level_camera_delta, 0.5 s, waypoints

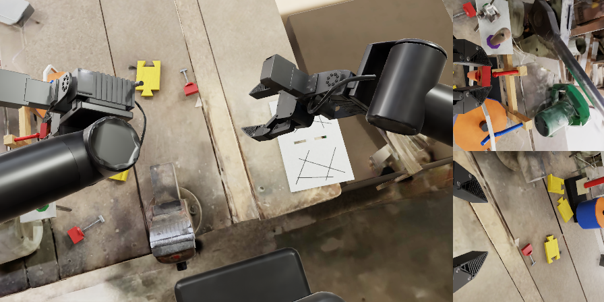R 50 762 280, -60 78 14, 23 0 97, 75. L -343 696 214, -64 77 -2, -3 0 100, 30. Camera 890, 0 97 25, 100 0 0

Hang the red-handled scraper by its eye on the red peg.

R500500500500500500501 L486499498500498500470
